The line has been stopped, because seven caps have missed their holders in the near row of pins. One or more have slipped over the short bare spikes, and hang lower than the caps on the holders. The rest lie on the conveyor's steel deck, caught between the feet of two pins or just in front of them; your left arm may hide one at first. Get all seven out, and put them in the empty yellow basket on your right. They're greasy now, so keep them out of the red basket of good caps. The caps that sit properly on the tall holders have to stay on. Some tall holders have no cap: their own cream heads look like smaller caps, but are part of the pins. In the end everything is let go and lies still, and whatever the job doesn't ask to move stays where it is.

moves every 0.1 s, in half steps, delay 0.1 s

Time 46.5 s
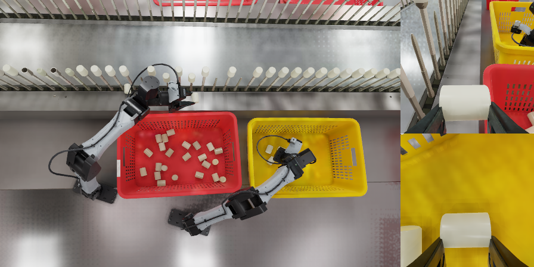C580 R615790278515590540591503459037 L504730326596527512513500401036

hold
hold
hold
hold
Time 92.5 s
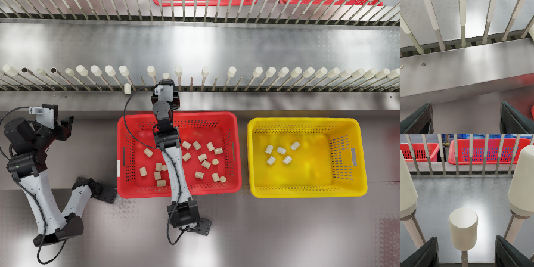C580 R478724341497530595600500503047 L385724305511565575599501484056

R504528534
R502524534
R501524536
R499524537
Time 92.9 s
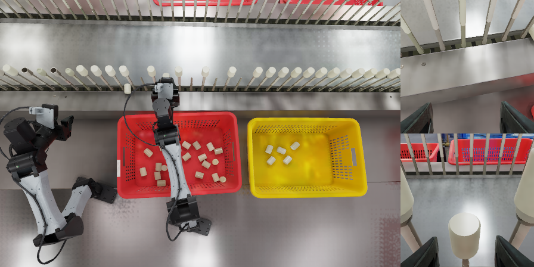C580 R478725343497530595600500503047 L385724305511565575599501484056

R498526535
R499524531
R500522524
R500518522
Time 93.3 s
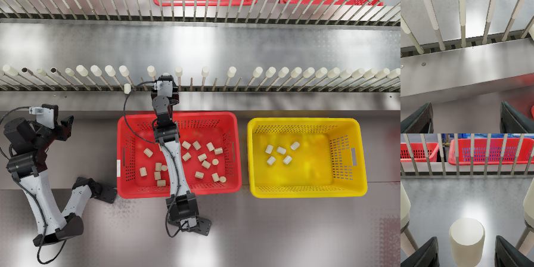C580 R478726345497530595600500503047 L385724305511565575599501484056

R500518520
R500518520
R502520520
R501520516
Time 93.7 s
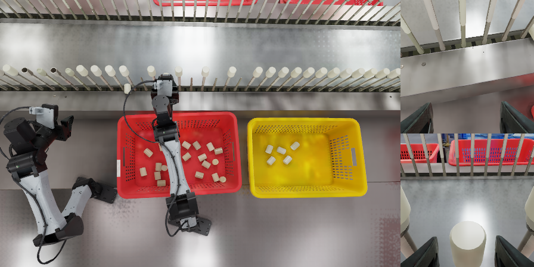C580 R477726346497530595600500503047 L385724305511565575599501484056

R502514510
R505502505
R505496503
R504496501
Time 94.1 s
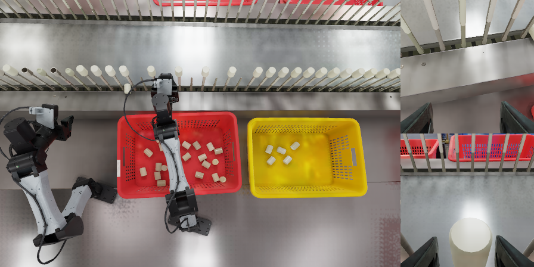C580 R477728348497531595600500503047 L385724305511565575599501484056

hold
hold
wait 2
R500502500498500500495
R500502500498500500495
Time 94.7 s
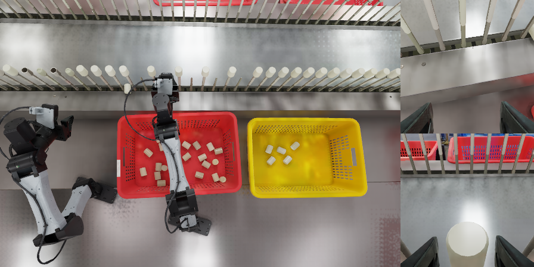C580 R478728348497531595600500503045 L385724305511565575599501484056

R500500500500500500490
R500502500498500500490
R500502500498500500490
R500502500498500500490
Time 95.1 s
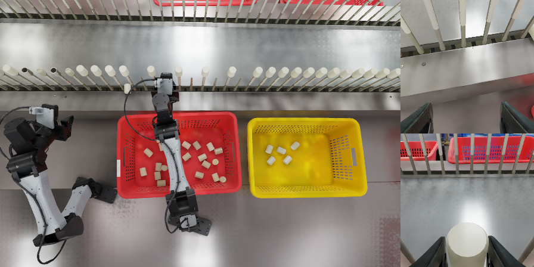C580 R478728348497531595600500503031 L385724305511565575599501484056

R500500500500500500490
R500500500500500500490
R500502500500500500495
R500498500500502500495
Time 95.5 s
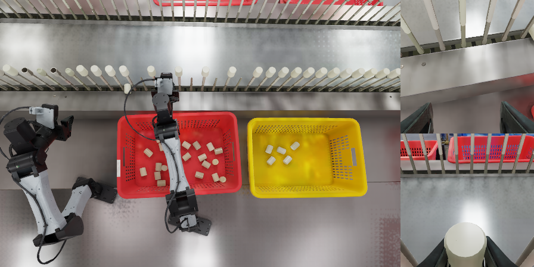C580 R478728348497531595600500503027 L385724305511565575599501484056

R500496500500500500495
R500472500500500500505
R500452500
R500430498
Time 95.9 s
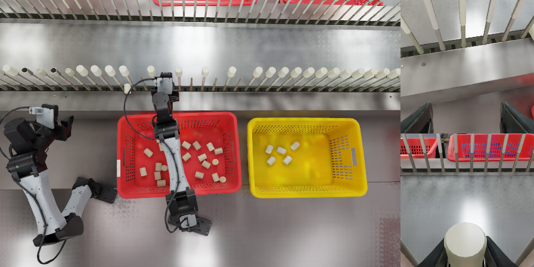C580 R478726348497533594600499503027 L385724305511565575599501484056

R501424496
R502446467
R504470442
R514488418500502500500
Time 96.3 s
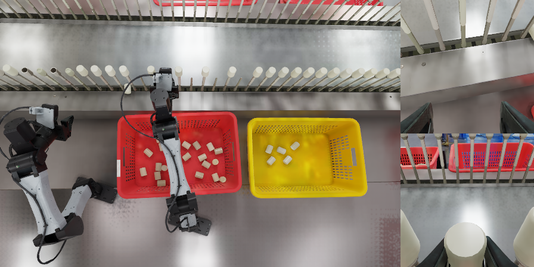C580 R478718347497532595600500503027 L385724305511565575599501484056

R519474401502504502500
R542468415505506505500
R564476436503510506500
R582496461499514506500
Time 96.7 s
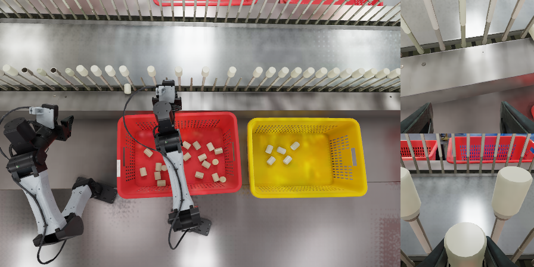C580 R483716334499533594600500501027 L385724305511565575599501484056

R589514476495516507500
R584520479493514507500
R581516477493512507500
R579512476495512507500
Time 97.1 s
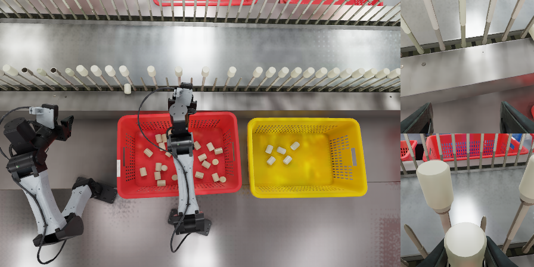C580 R498719334507536593600502492027 L385724305511565575599501484056

R579508474495510507500
R577510474495510507500
R577508474495510507500
R575510476495510507500
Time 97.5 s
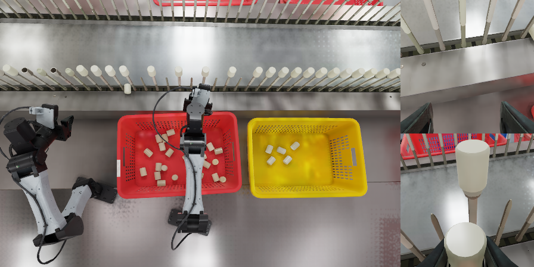C580 R515722333514540590598505483027 L385724305511565575599501484056

R575510478495510507500
R576510482495510507500
R575510486495512507500
R575510490495512507500
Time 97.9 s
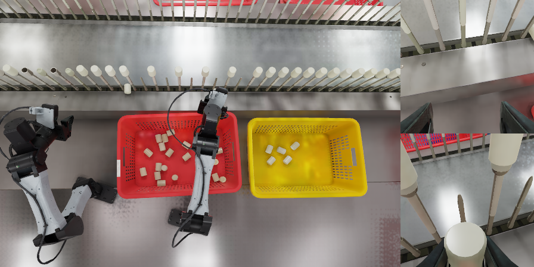C580 R528724330519544588597506476027 L385724305511565575599501484056

R574510495495510507500
R576512492495510507500
R577510490495512507500
R575510486495512507500
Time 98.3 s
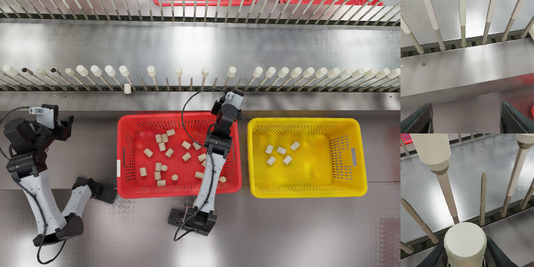C580 R542727328525548584594508468027 L385724305511565575599501484056

R574508483497512507500
R573510479497512507500
R575510474495514507500
R572510473495514507500
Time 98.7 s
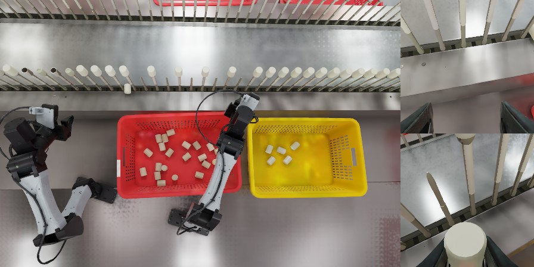C580 R558730324531553579590510458027 L385724305511565575599501484056

R572510471495514507500
R569508465495514507500
R568508461495514507500
R567508457495514505500
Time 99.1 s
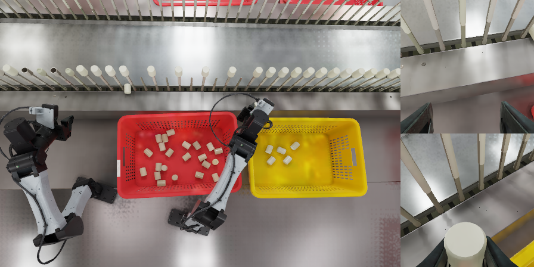C580 R570732319535557574586511451027 L385724305511565575599501484056

R565508456495514505500
R565510454493514505500
R565510454493514505500
R565508454495514505500
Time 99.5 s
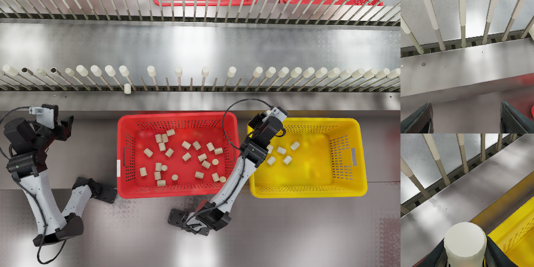C580 R583734309540562567580512441027 L385724305511565575599501484056

R565510454495514505500
R563510454495514505500
R563510454492514503500
R565510454492514503500
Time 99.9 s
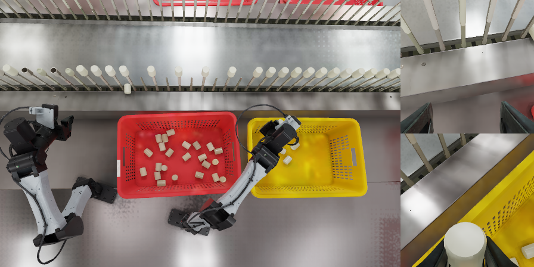C580 R595737301544567560573512433027 L385724305511565575599501484056

R567510453492514503500
R567512453492514503500
R564516452492514503500
R563522454490512502500
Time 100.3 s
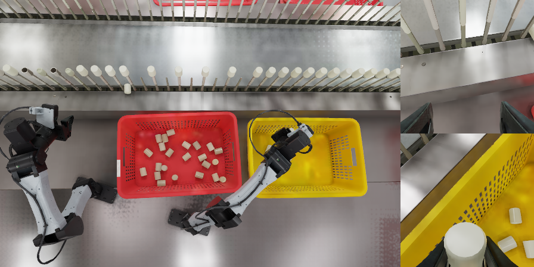C580 R607739292547571553565512425027 L385724305511565575599501484056

R563526454490512502500
R563534456490514502500
R561542454488514502500
R555550457489514504500
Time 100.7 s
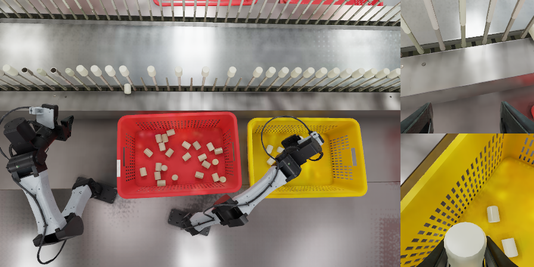C580 R617744285549574546558512420027 L385724305511565575599501484056

R553556458488514502500
R550562460488514502500
R548566463488514502500
R543574466488514502500
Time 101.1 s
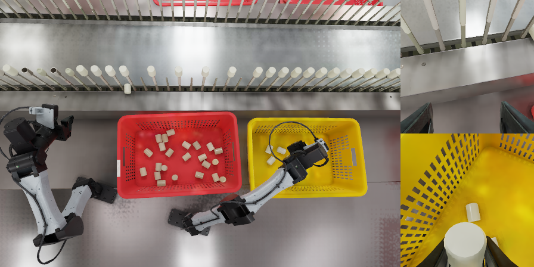C580 R624753279549577540553510415027 L385724305511565575599501484056

R539580467488514502500
R533588468489516504500
R528602464487516508500
R526612463486516511500
